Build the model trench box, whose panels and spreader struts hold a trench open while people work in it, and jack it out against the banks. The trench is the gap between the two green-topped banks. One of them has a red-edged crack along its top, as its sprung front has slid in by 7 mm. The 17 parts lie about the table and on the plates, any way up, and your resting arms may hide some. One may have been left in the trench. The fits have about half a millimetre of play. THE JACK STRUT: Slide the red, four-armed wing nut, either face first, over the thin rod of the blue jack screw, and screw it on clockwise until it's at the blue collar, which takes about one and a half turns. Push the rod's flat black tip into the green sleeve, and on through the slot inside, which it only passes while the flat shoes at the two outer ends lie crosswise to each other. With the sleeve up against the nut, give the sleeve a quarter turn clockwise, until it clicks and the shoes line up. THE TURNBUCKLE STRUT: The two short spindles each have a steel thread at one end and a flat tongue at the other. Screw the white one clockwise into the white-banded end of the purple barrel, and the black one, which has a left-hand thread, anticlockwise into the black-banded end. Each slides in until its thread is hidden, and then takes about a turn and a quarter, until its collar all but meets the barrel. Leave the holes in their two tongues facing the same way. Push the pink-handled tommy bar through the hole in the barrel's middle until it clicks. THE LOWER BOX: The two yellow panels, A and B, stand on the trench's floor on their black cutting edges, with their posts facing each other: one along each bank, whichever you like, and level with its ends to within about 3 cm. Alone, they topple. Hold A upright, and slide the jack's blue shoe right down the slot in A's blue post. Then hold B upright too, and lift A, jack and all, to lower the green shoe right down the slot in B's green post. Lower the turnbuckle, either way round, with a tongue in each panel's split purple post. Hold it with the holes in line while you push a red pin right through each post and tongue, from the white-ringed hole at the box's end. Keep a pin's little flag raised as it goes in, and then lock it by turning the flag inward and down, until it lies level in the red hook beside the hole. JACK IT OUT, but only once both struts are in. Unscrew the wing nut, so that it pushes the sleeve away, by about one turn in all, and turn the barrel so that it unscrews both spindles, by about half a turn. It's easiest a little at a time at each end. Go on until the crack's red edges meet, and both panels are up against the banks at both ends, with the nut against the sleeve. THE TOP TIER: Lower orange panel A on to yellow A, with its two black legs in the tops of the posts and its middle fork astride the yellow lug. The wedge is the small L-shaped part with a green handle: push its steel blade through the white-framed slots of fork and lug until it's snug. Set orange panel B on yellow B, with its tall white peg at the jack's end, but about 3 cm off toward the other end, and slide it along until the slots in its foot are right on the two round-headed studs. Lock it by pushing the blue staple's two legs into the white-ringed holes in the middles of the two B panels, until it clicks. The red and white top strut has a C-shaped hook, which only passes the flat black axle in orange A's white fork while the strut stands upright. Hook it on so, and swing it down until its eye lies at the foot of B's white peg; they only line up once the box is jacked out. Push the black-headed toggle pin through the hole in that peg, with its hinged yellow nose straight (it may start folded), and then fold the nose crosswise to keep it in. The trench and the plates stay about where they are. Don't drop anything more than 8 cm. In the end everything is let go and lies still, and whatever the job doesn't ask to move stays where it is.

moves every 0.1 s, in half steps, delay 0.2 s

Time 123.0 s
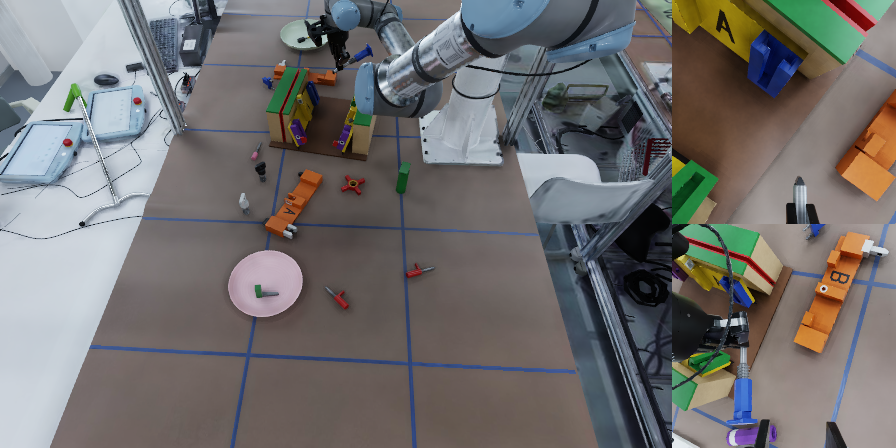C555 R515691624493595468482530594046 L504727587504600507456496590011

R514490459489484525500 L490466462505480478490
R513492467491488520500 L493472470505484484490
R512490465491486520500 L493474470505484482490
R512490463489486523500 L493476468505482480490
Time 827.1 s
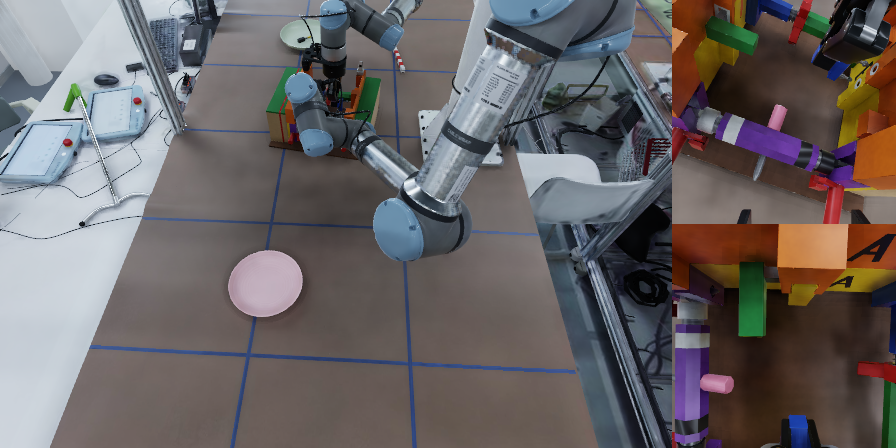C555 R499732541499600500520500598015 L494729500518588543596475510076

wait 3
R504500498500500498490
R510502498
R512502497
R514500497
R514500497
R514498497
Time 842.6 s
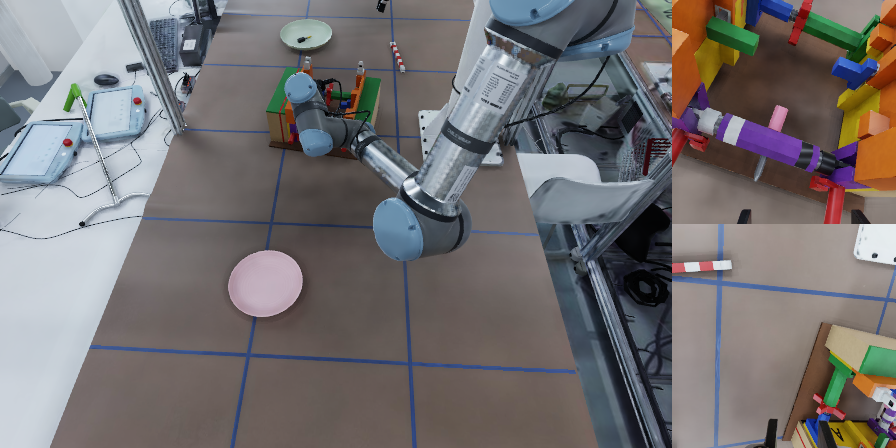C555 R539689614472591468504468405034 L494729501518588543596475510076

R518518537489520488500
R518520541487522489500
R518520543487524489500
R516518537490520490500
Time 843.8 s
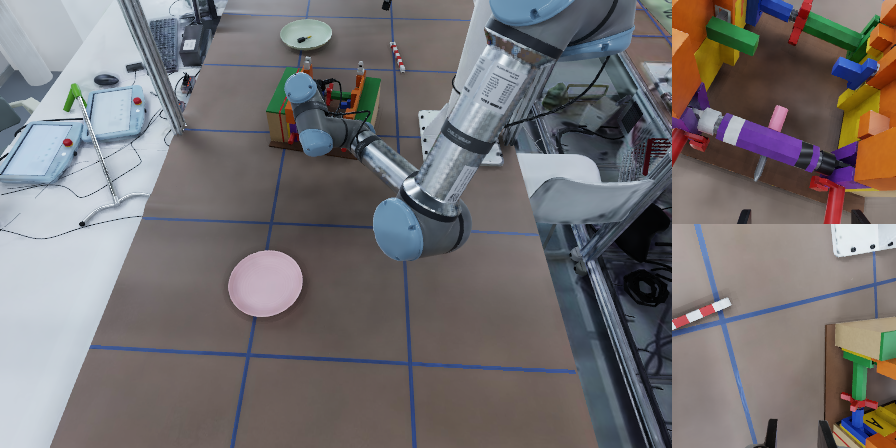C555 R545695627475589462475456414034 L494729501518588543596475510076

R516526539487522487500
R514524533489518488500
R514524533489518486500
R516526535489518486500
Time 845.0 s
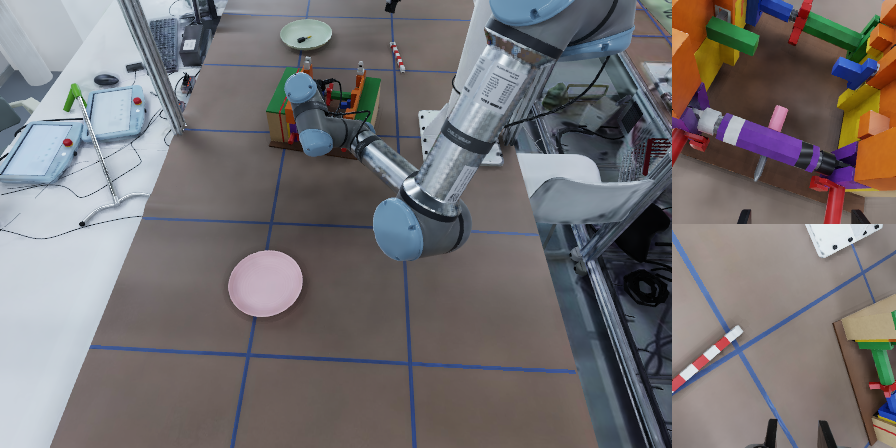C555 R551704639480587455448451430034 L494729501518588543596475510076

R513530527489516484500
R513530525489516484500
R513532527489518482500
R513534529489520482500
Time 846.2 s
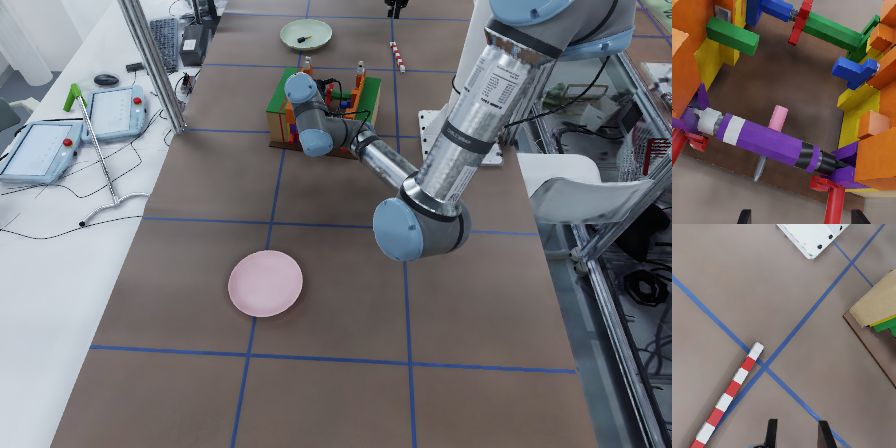C555 R556714649487584447425457450034 L494729501518588543596475510076

R511536522489516480500
R511540522489518478500
R509534520491514482500
R509536518491514480500
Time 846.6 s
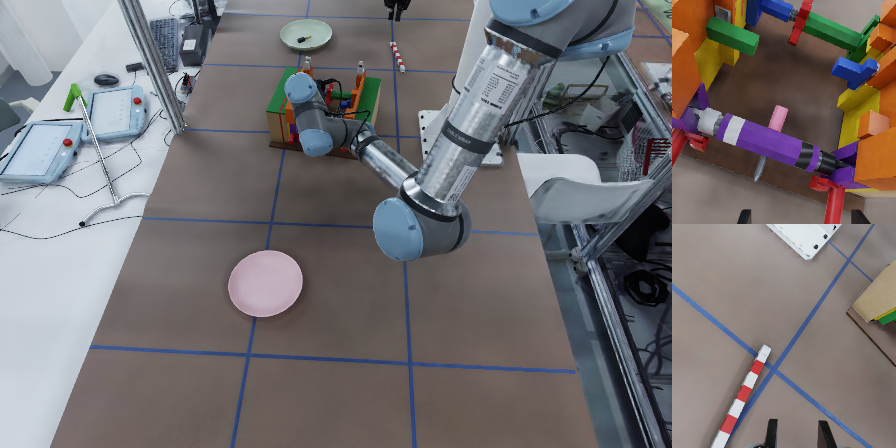C555 R557718652490582444418461457034 L494729501518588543596475510076

R509536518491514480500
R509540518489514478500
R509542518489514476500
R509534516491512480500
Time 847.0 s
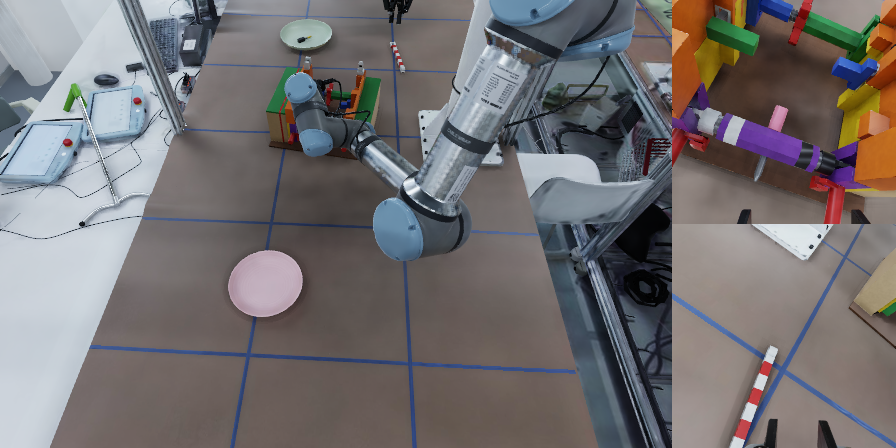C555 R559723654494581441413467464034 L494729501518588543596475510076

R509536514491512480500
R509538514491512480500
R509540514491512478500
R507542514491512478500
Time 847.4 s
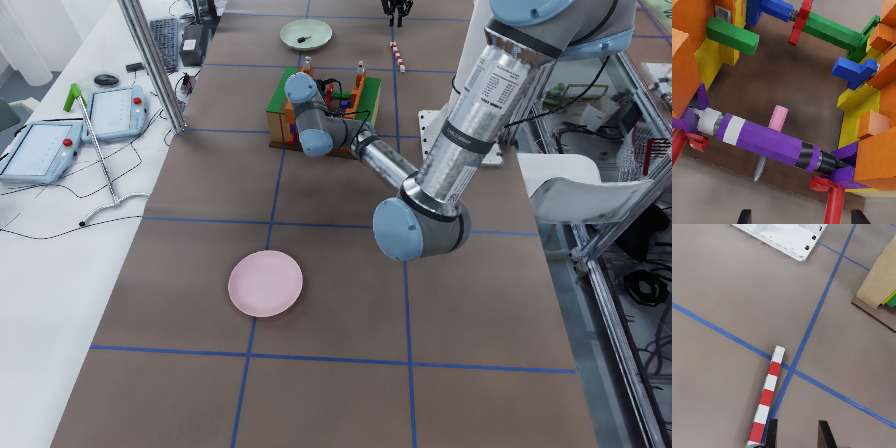C555 R560727656497579439409473469034 L494729501518588543596475510076

R507536512493512480500
R504534510493510480500
R504532510493510482500
R504532508493508482500
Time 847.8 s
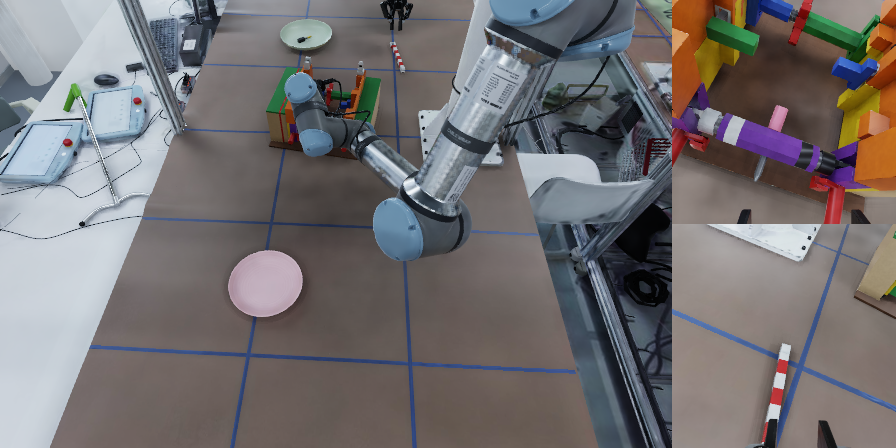C555 R561731657501577436405480475034 L494729501518588543596475510076

R504530508495508484500
R502528506495506486500
R502524506495506486500
R502522504495506488500
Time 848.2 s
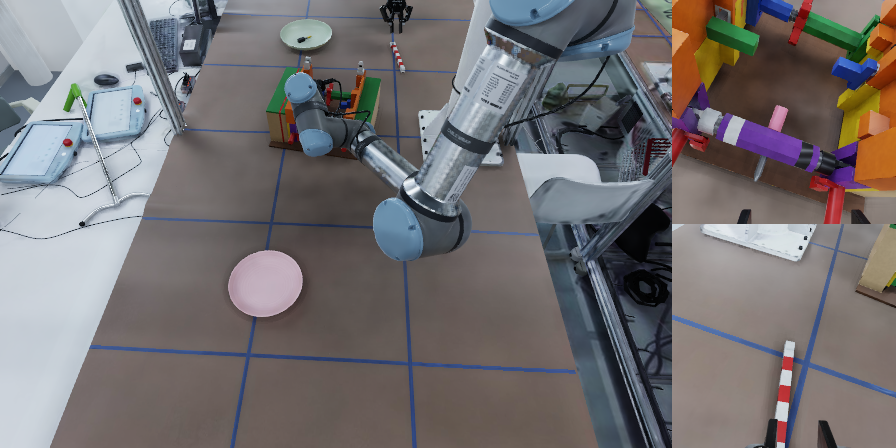C555 R562735659504575434403487480034 L494729501518588543596475510076

R502520504496506490500
R502518504498504490500
R500516502498504492500
R500516502498504492500
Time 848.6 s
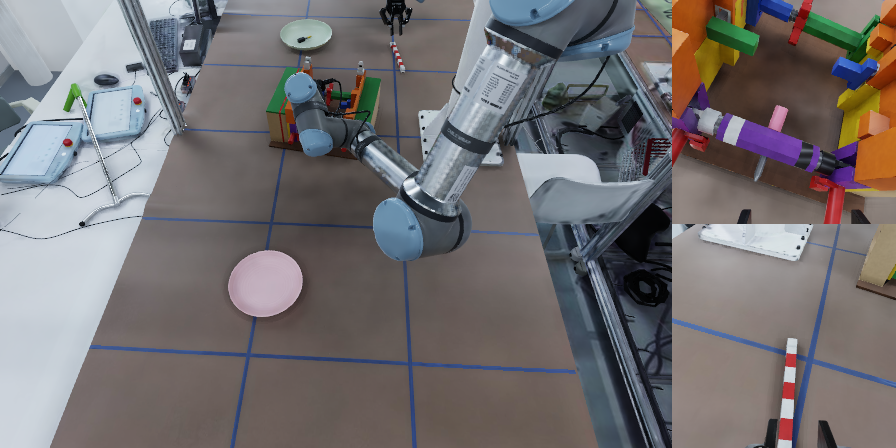C555 R563738659506573432402492482034 L494729501518588543596475510076

R500514502498504492500
R500514502498502494500
R500512500498502494500
R500512500
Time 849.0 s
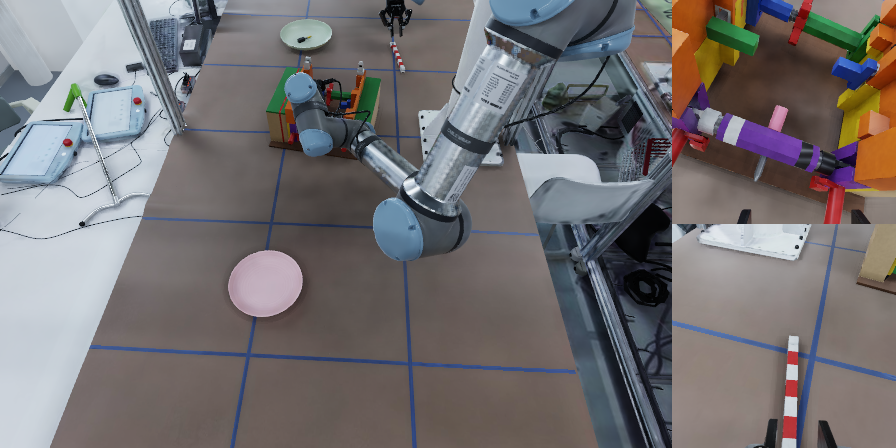C555 R563739660508572431401495484034 L494729501518588543596475510076

R498510500498502494500
R498510500
R498510500
R498510500500502496500
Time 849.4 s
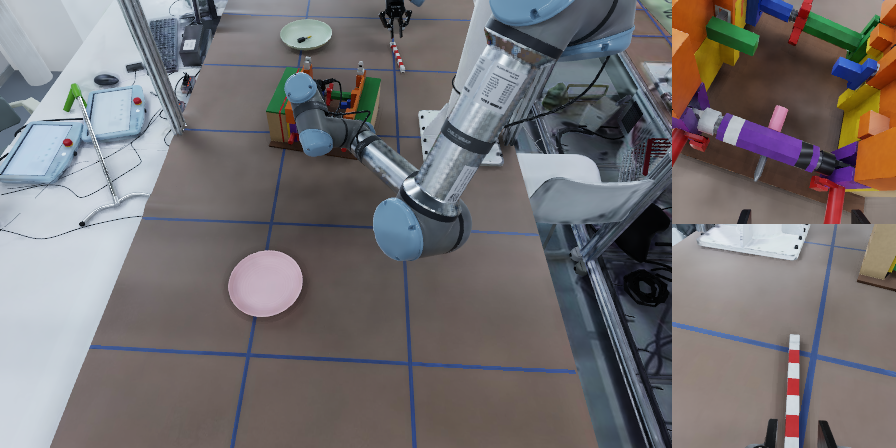C555 R563741660509571431401497485034 L494729501518588543596475510076

R500510500500502496500
R500510500
R500510500498502494500
R500510500
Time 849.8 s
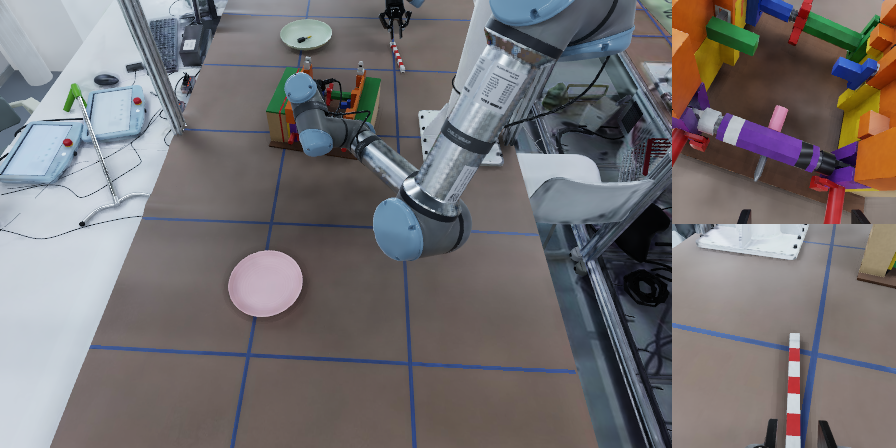C555 R563742660510571430401499485034 L494729501518588543596475510076

R500510500
R498506500
R498504500
hold
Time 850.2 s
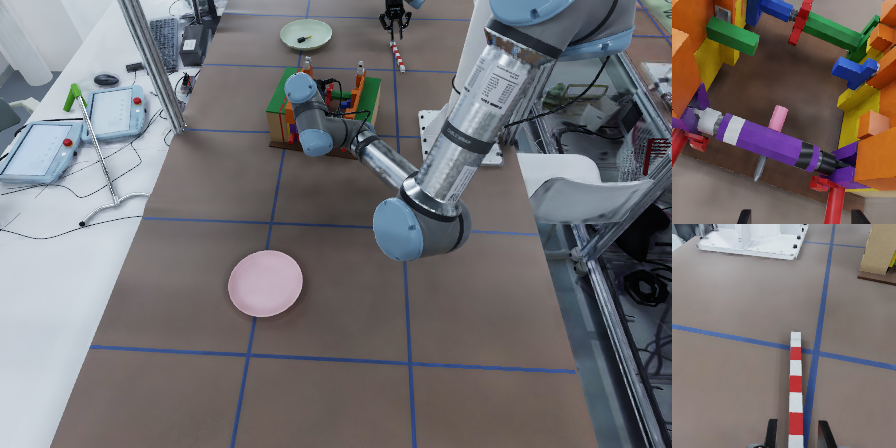C555 R564743660511570430401501486034 L494729501518588543596475510076

hold
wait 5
R502508492
R503518484
R505524476
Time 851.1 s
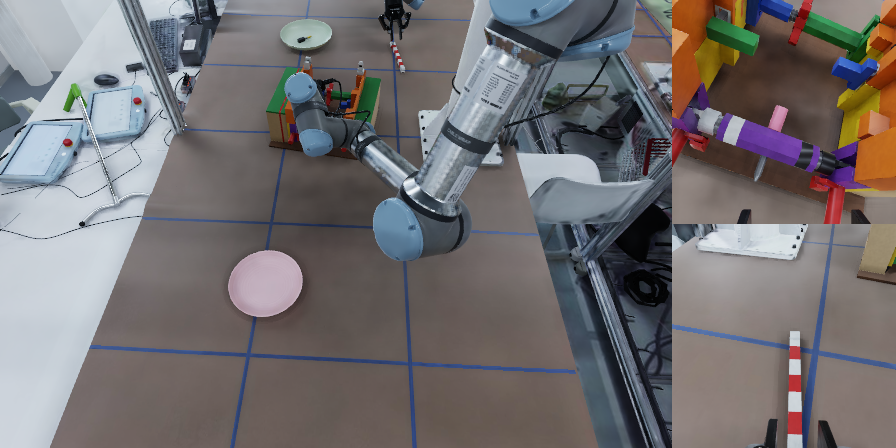C555 R563743660511570429401501486034 L494729501518588543596475510076

R505528472
R505528472
R505524476
R503524478
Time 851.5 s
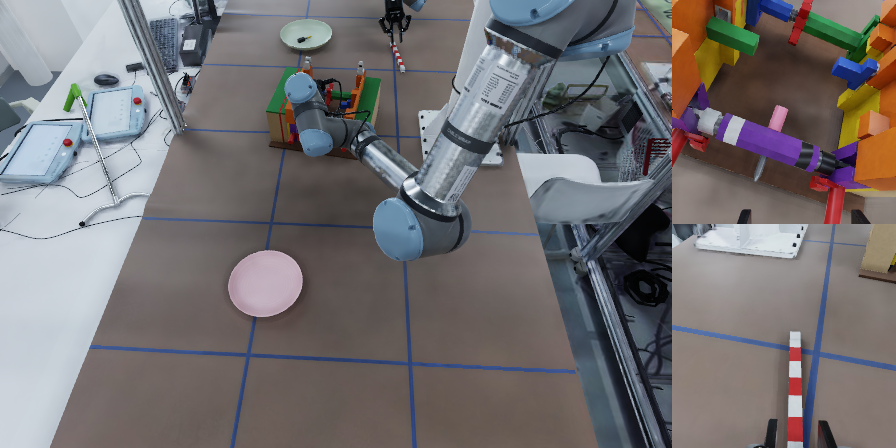C555 R564746658511570429401501486034 L494729501518588543596475510076

R503522480
R503520480
R503520482
R503518484
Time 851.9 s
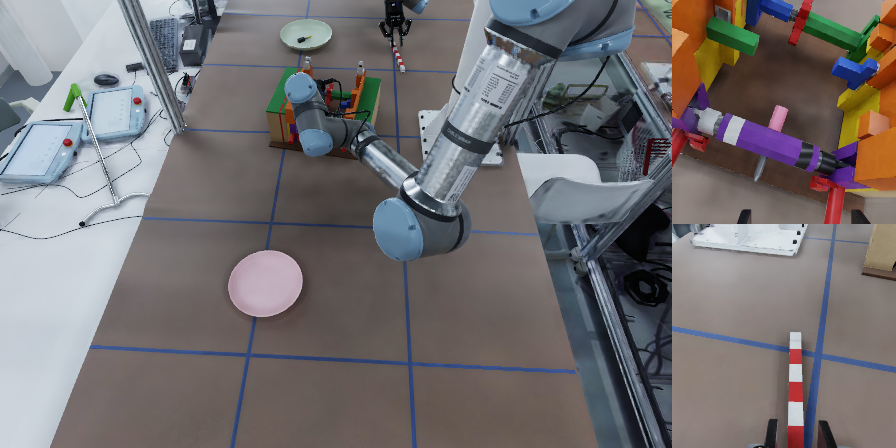C555 R564748655511570429401501486034 L494729501518588543596475510076

R503516484
R503514486
R503514488
R504510490
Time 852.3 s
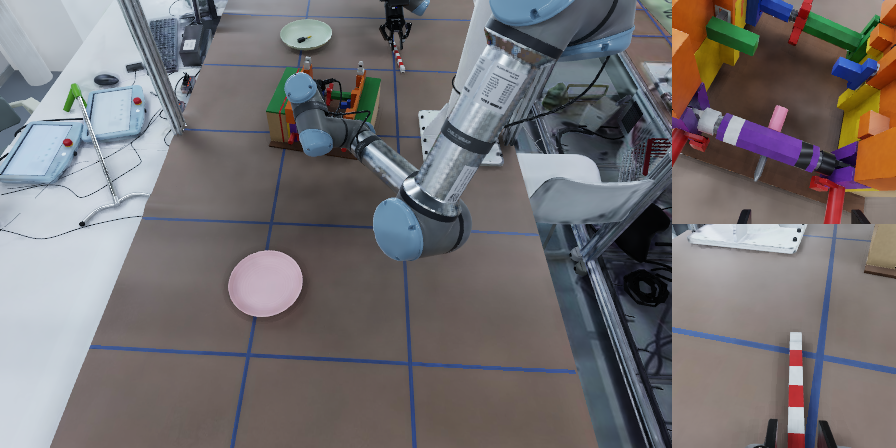C555 R564750653511570429401501486034 L494729501518588543596475510076

R502510492
R502510492
R502510492
R502508492
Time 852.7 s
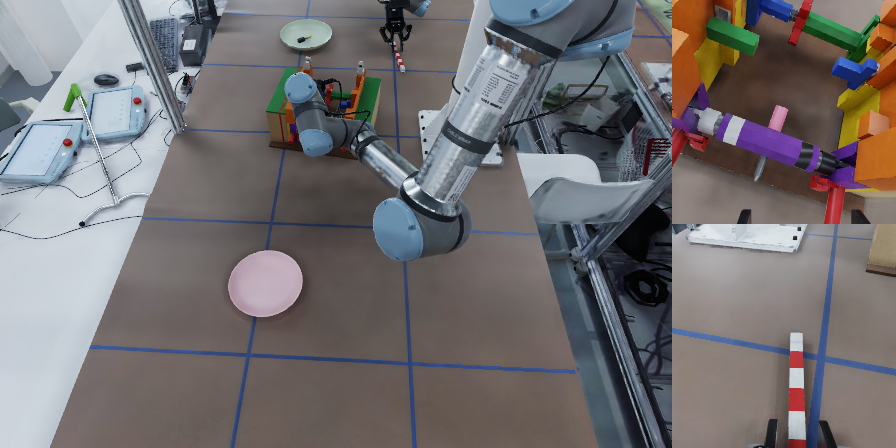C555 R565752651511570429401501486034 L494729501518588543596475510076

R502508492
R502508494
R502508494
R502508494
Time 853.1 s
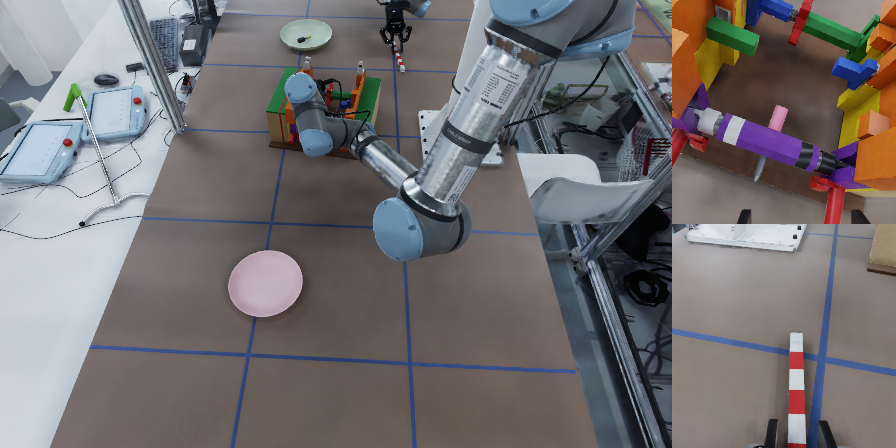C555 R565753651511570429401501486034 L494729501518588543596475510076

R502506496
R502506496
R502506496
R502506494
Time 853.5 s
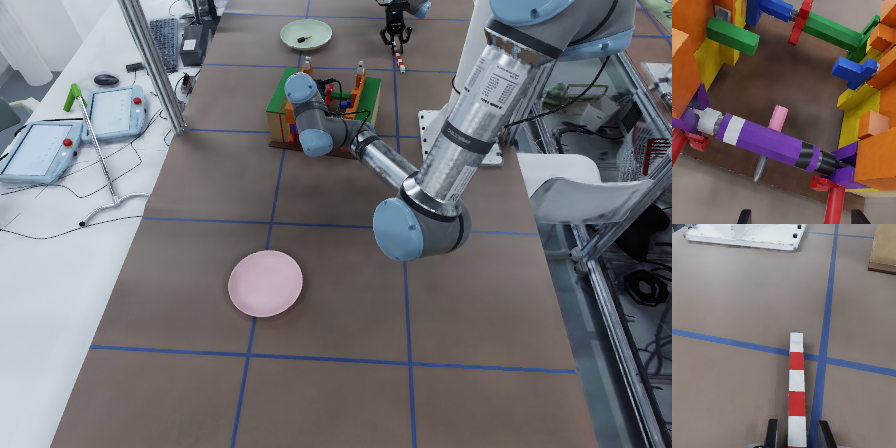C555 R565753650511570429401501486034 L494729501518588543596475510076

R502506494
R502504496
R502504496
R502506496
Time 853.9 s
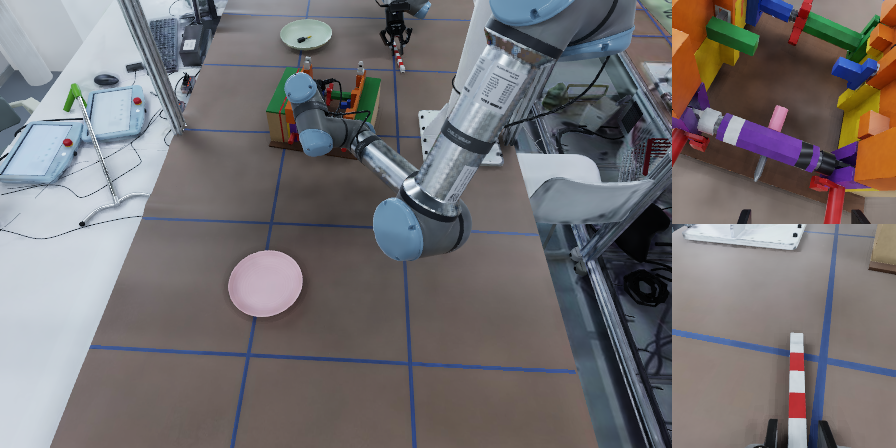C555 R565754649511570429401501486034 L494729501518588543596475510076

R502504496
R502504498
R500502498500500498466
R500502500500500498466
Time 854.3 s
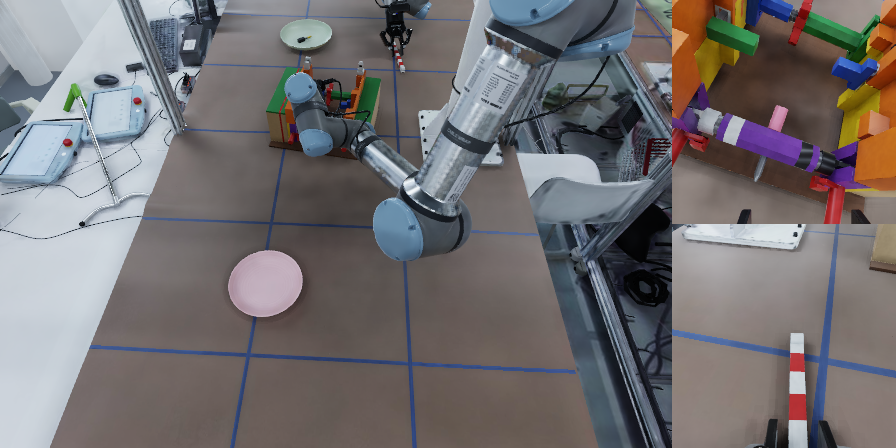C555 R565754649511570429401501486034 L494729501518588543596475510076

R500500500500500498466
hold
R500500500500500500477
R500500500500500500486
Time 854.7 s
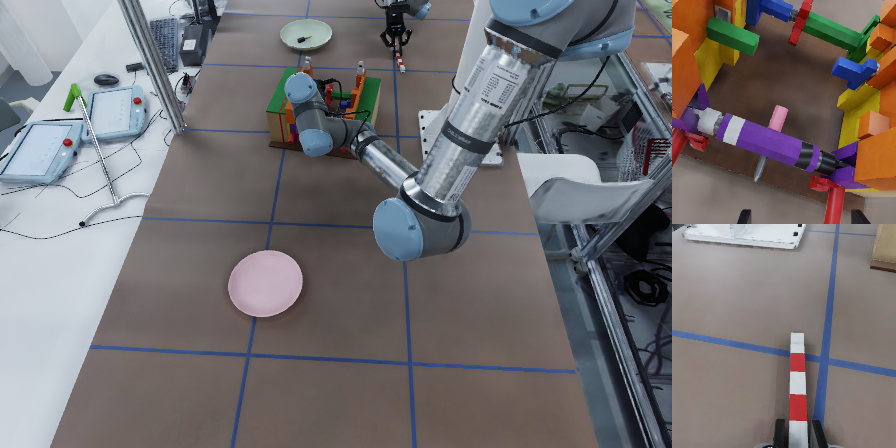C555 R565755648511570429401502486019 L494729501518588543596475510076

R500500500500500500486
R500500500500500500486
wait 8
R500496500 L500490502
R500490500 L500478504502502502500
R500486500 L500466508504504502500
R500482502 L498456510506504504500
R502484504 L498460508506504504500
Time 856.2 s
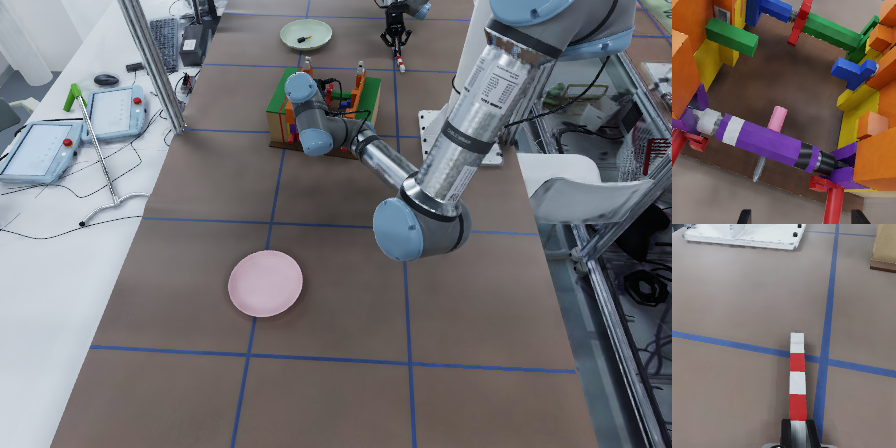C555 R565754648511570429401502486014 L494728501518588543596475509076

R502460502 L497432522510506506500
R502436502 L498404534516510507500
R500438500502504500490 L498406538516510507500
R498446500504506502490 L498414540516510507500
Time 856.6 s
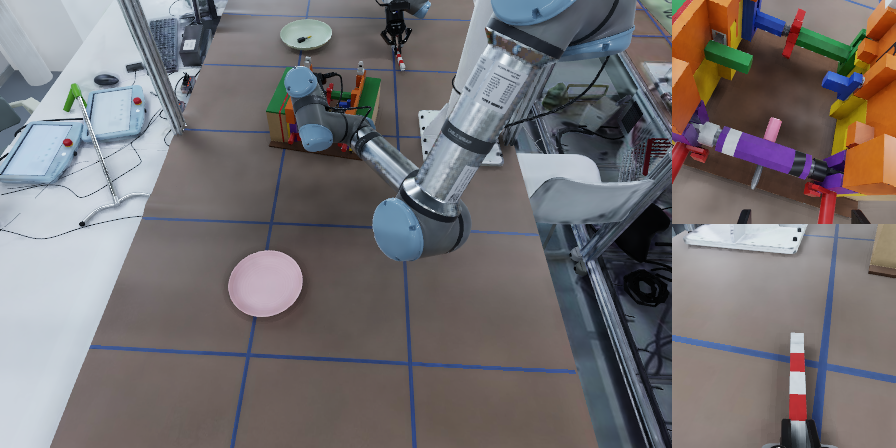C555 R565752648511570429401502486014 L494723502518587545597477507076

R496460498506508502490 L498430538514508505500
R494470498508510502490 L498442536512506505500
R494476498508510502490 L498450534510506506500
R494478498508510500490 L497454532510506506500
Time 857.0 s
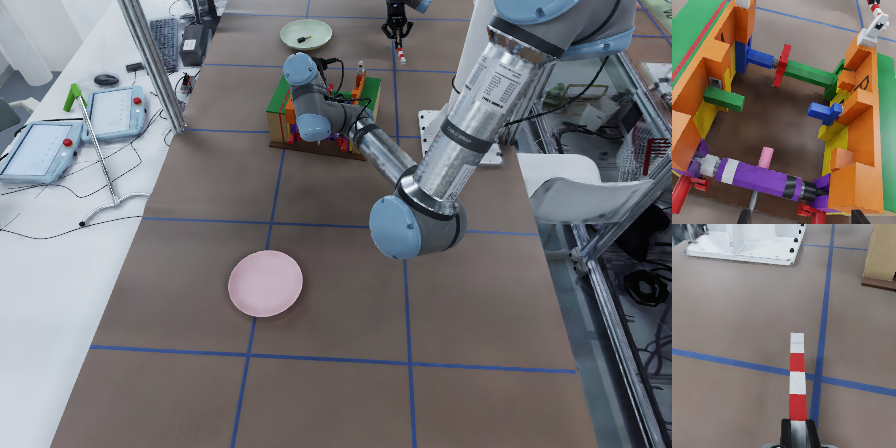C555 R565745648510571430401502488014 L493713507517585550598479502076

R496480498508510500490 L499458530510506506500
R494478496508510500490 L500464534510506506500
R492476494510512500490 L498468538512506505500
R490474492512514501490 L498470542512506505500
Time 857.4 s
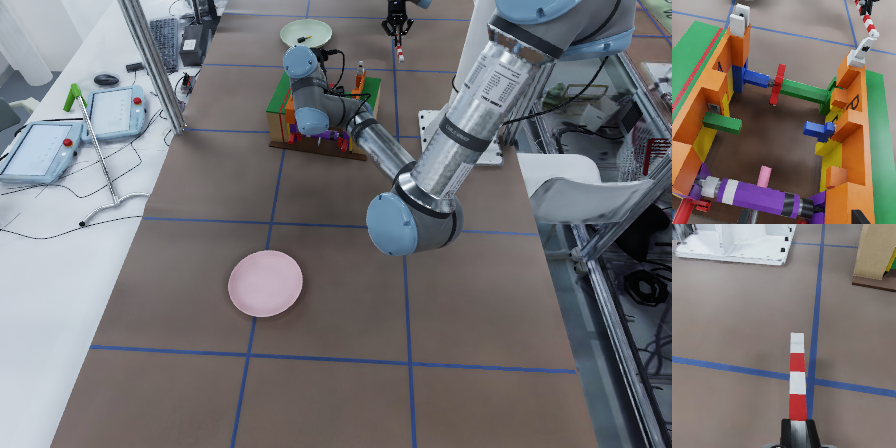C555 R564742648506573432400502492014 L493708511517583553598481498076

R490472492512516501490 L498474544512506505500
R488472493512516501490 L498476544512506505500
R488470493512516501490 L498478546512506505500
R490474492512514501490 L500482542510506506500
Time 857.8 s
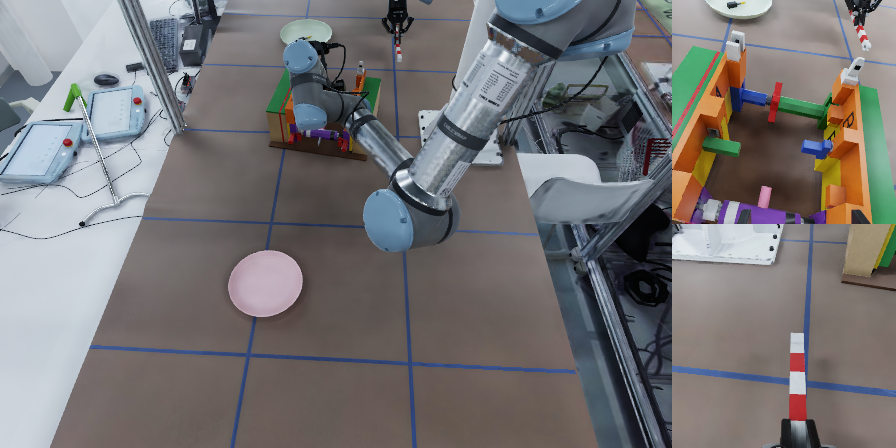C555 R562739647502576435400501498014 L493704515516581557599484495076

R488472493512514499490 L500490544512506507500
R488472491512516499490 L500498544512506507500
R486472491510516500490 L500506546512508507500
R485470489510516500490 L498510548512508507500
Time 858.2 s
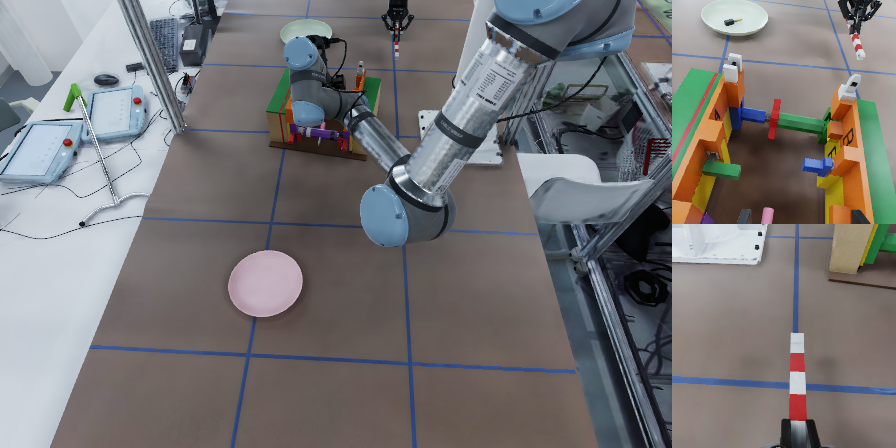C555 R561736646498579438400501504014 L493702520516578560599486492076

R485470489510518502490 L498512550514508507500
R483470489512518501490 L498514550514508507500
R485472489510516502490 L500512544512506507500
R485472489510516500490 L500518540512506507500
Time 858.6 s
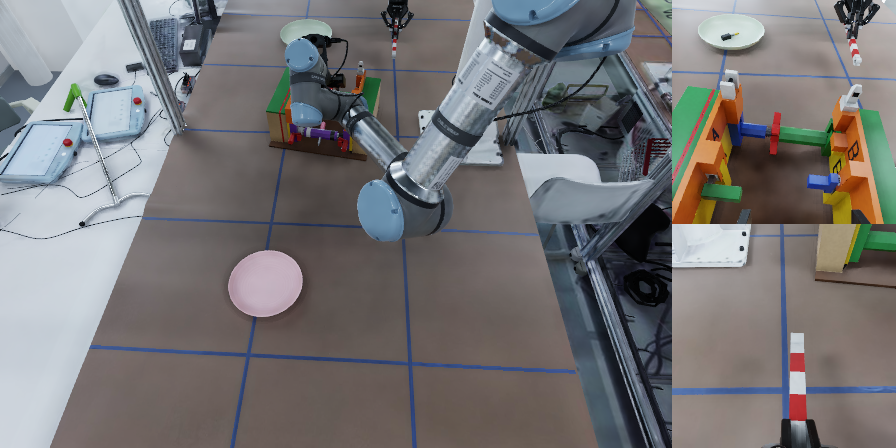C555 R559732644494581442401500511014 L493702526515575564599490488076

R483472487510516500490 L500526536510504508500
R481470487510516500490 L500532534510504508500
R479470485510516500490 L502536534510504508500
R479470485510518500490 L501538532510506508500
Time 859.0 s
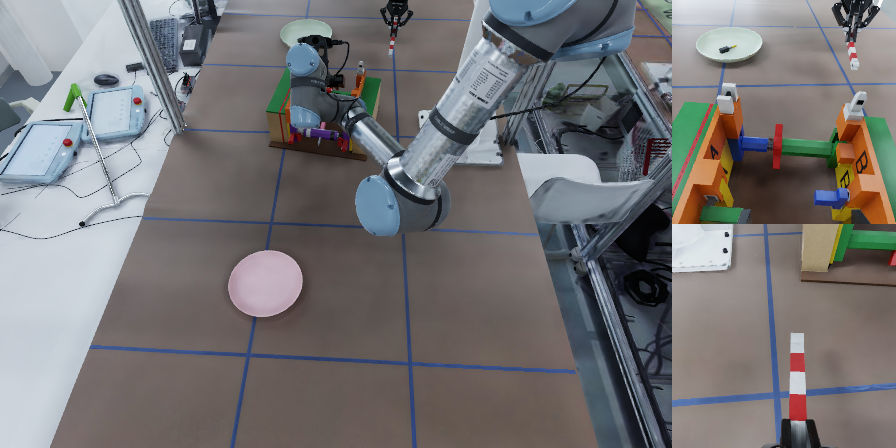C555 R557730643490583446401500517014 L492704530515573567599493485076

R479468485510518500490 L501540532512506505500
R481472487510516500490 L501536530510506506500
R479470485510516500490 L501534526510504506500
R479470483508516500490 L501534520508504506500
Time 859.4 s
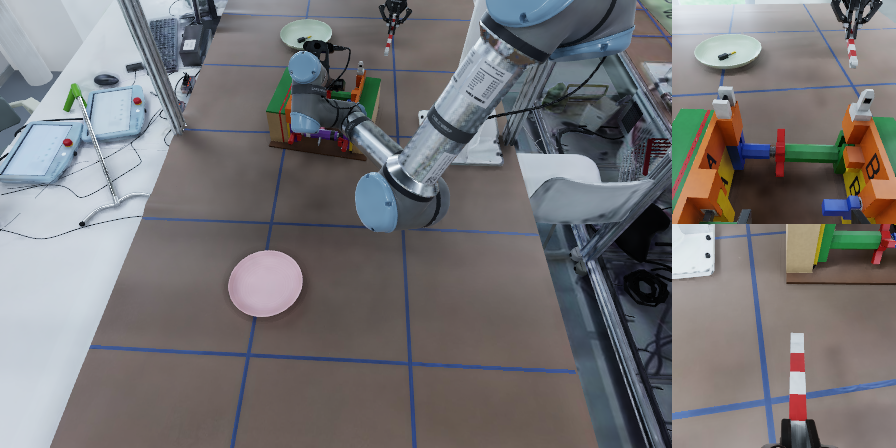C555 R554726640486586451403499525014 L492709534514570570599497483076

R475468481508518500490 L501532516506502504500
R473468481508520500490 L501532514506502504500
R473466479508520500490 L501532514506502504500
R471466479508520500490 L501532514506504504500
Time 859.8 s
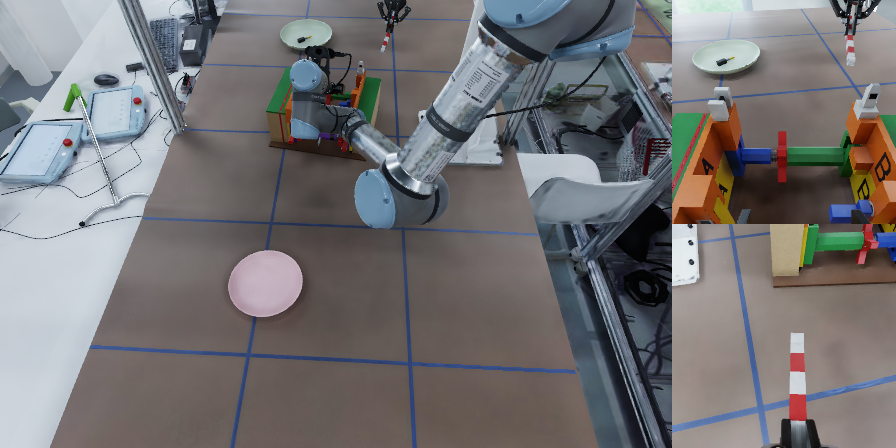C555 R552723638484587454405498530014 L492713537514568572598500482076

R477472483508516500490 L501528512506504504500
R475472483508516498490 L500520508
R475472481506516498490 L502514506
R471472477506516498490 L502508504
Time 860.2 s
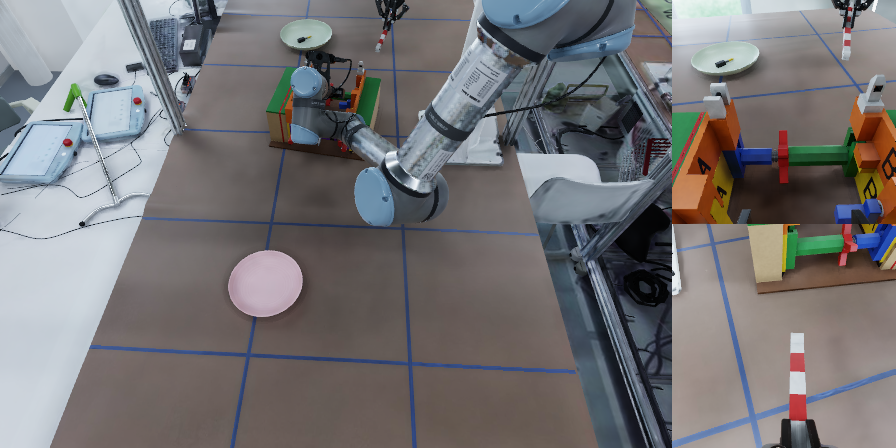C555 R549719636480589459408497538014 L492716538513566574598502481076

R471470475506518498490 L502504504
R471470473506518498490
R469468473506518498490
R469468473506518498490
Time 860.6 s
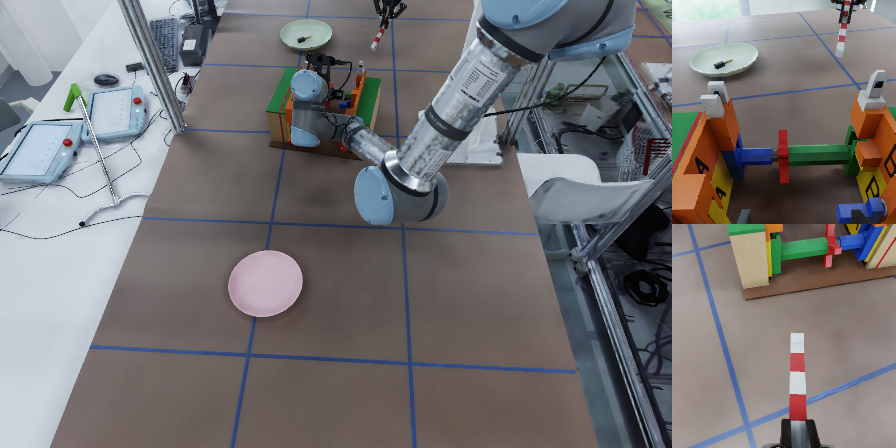C555 R545715634478590463411497545014 L492718538513565575598503480076

R475474479504514498490
R475476479504514498490
R475476477502514498490
R473476475502514498490
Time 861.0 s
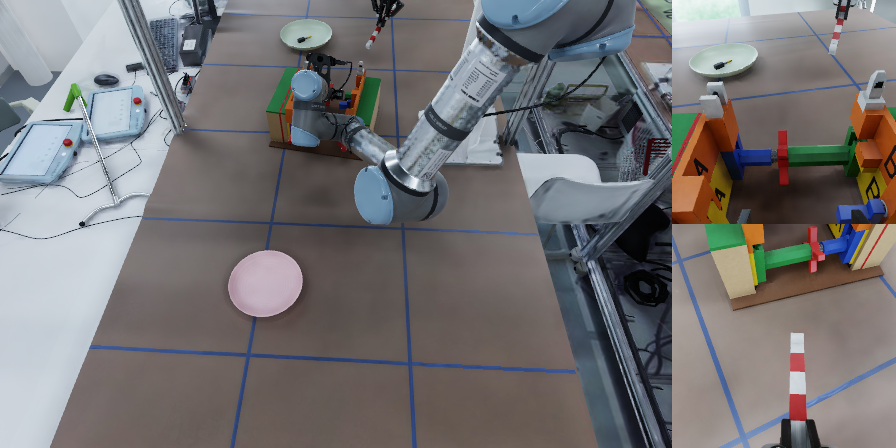C555 R542712631476591467414496551014 L492718539514565575598503480076

R471474473502516498490
R469474473504516496490
R469472473504516496490
R467472474504516496490
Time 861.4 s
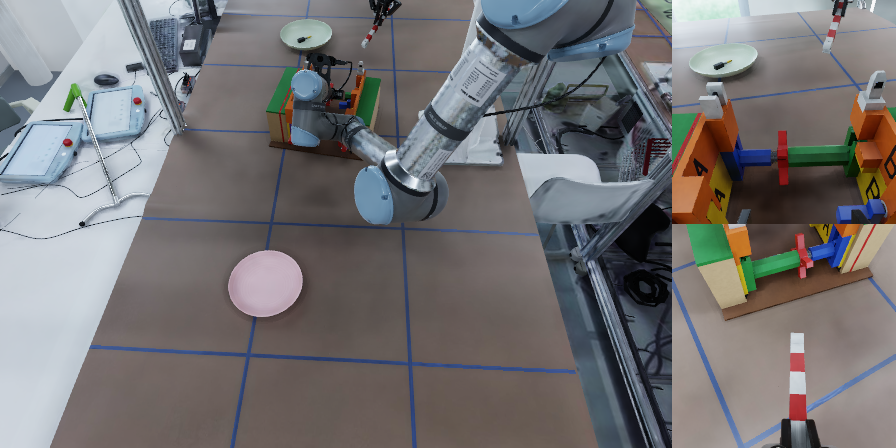C555 R538709628475592469417497556014 L492718539514565575598503480076

R471474475504516496490
R471476473502516496490
R471476473502514496490
R469476471502514496490
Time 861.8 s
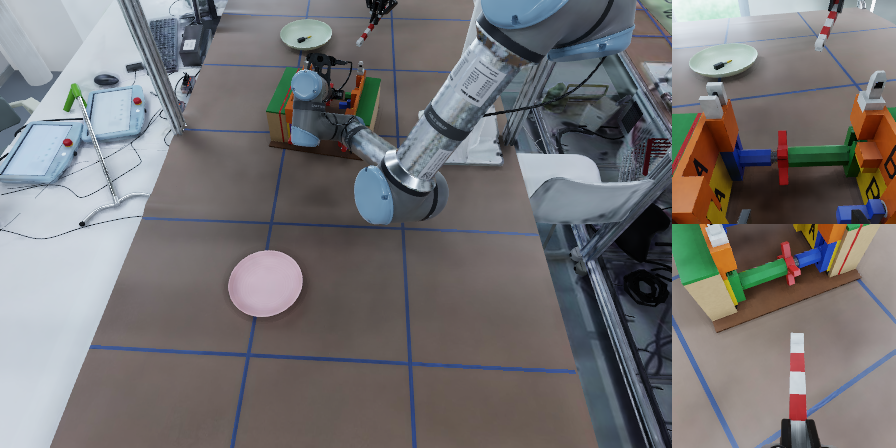C555 R535706625475593472421497561014 L492718539514565575598503480076

R467476472502514496490
R467476472502516496490
R467476472502516496490
R467474472502516496490
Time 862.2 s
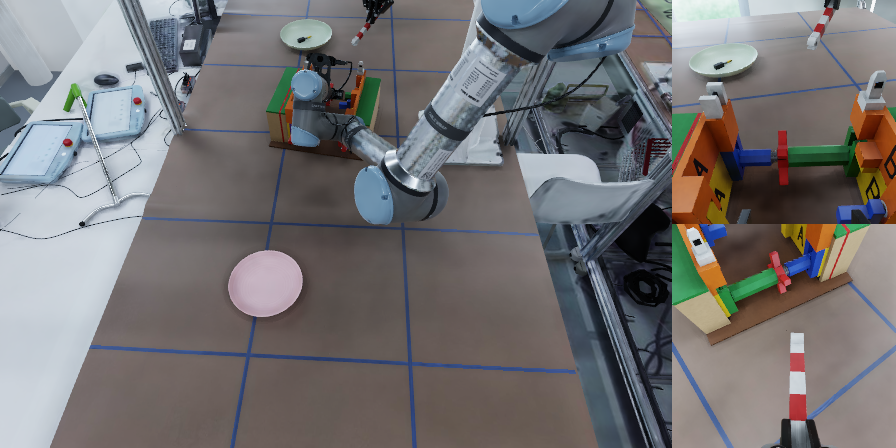C555 R531704622475594475425498566014 L492718539514565575598503480076

R469476473502514496490
R469476473502514494490
R469478473502514494490
R469478471502516494490
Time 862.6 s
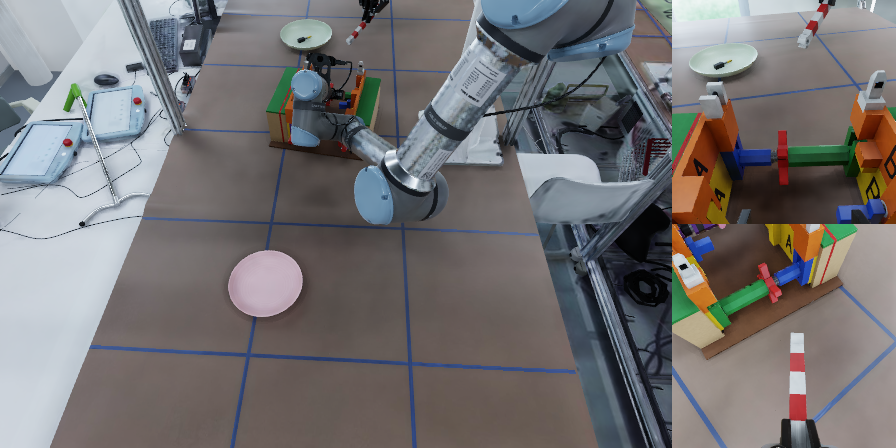C555 R527701618475594477430498571014 L492718539514565575598503480076

R467478472502516494490
R467478472502516494490
R467478470502516494490
R467478472500516494490
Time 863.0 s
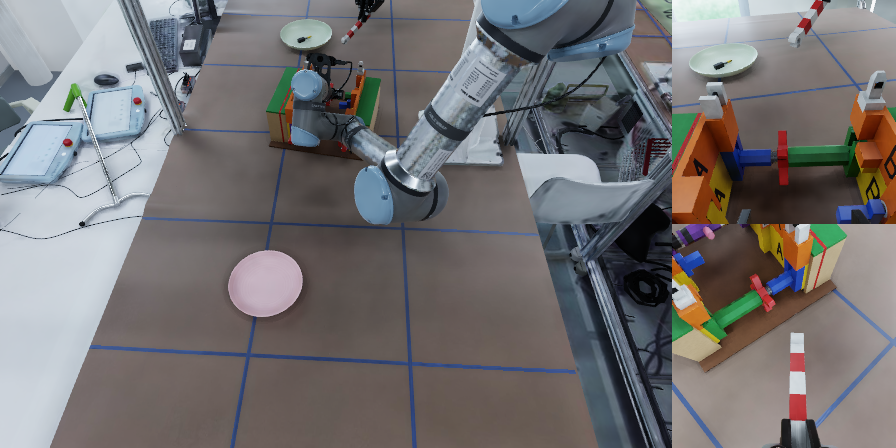C555 R523699616476595479434499575014 L492718539514565575598503480076

R469482473500514494490
R467482474500514492490
R467484474502514492490
R467484472502514492490
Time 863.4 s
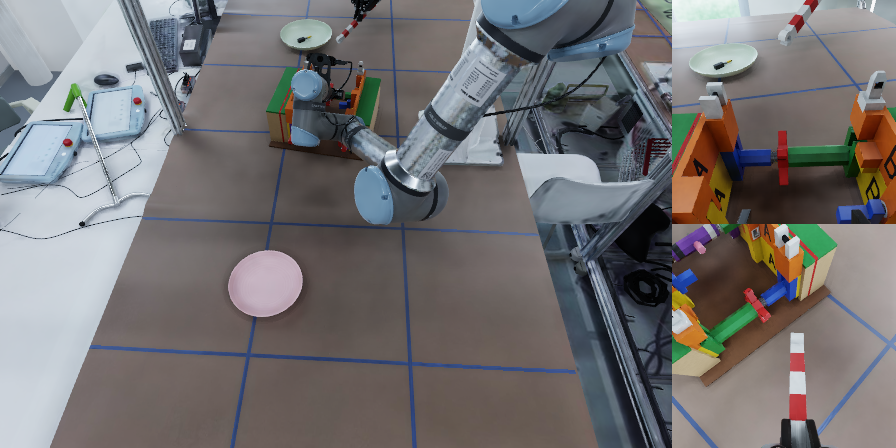C555 R519696611477596481439501579014 L492718539514565575598503480076

R465484472502516490490
R465484472502516490490
R465484472502516490490
R465482472502516490490
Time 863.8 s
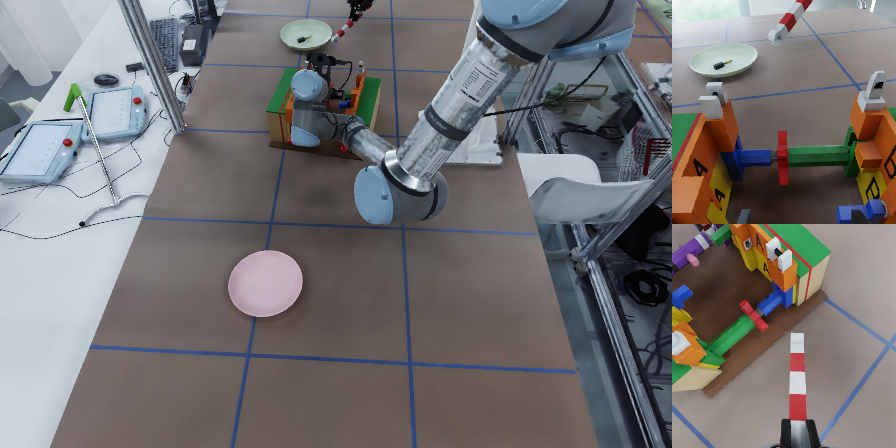C555 R515694608479596483443503582014 L492718539514565575598503480076

R469484475502514492490
R469484473500514492490
R469486473500514490490
R467486474500514490490
